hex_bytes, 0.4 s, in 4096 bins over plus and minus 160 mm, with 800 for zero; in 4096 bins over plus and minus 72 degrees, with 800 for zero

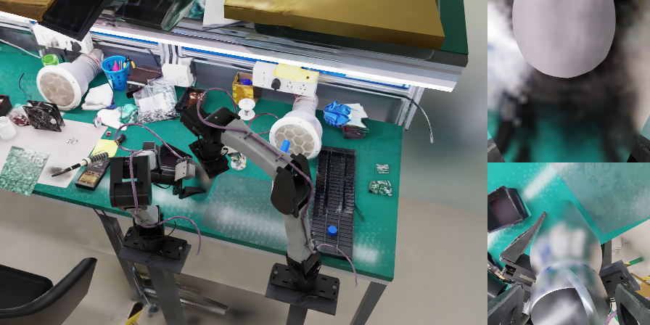R -108 1002 844, -18 96 23, 54 30 -79, 69. L -132 1116 882, 94 32 10, 1 28 -96, 71. Camera 1260, 0 76 65, 100 0 0

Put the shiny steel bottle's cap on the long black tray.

7E58097F77FD7FF808398800800800800800800AA3
